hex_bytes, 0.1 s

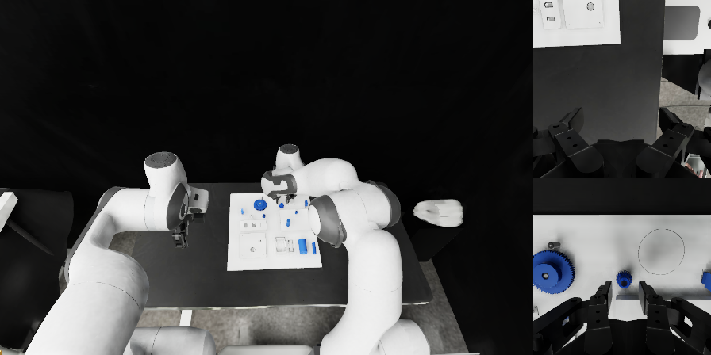R 96 1037 748, -1 100 -1, 100 1 5, 31. L -234 786 438, -1 100 -2, 1 -2 -100, 85. Camera 1093, 2 76 65, 100 -2 0

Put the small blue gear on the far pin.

800800800800800800A1A800800800800800800003
